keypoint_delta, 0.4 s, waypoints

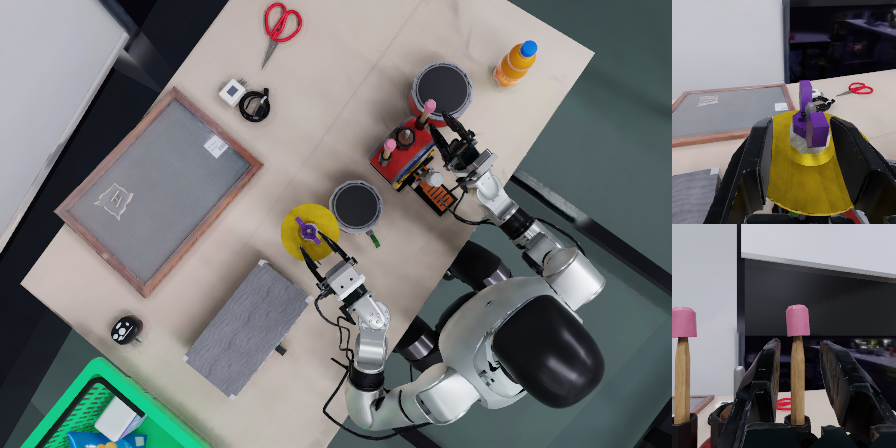R 189 981 282, -59 -53 61, 72 0 69, 30. L -45 996 59, -63 6 78, 78 0 63, 39. Camera 1194, 0 100 10, 100 0 0

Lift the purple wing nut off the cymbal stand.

R500500500497500497503500503 L507501504497501497503500503
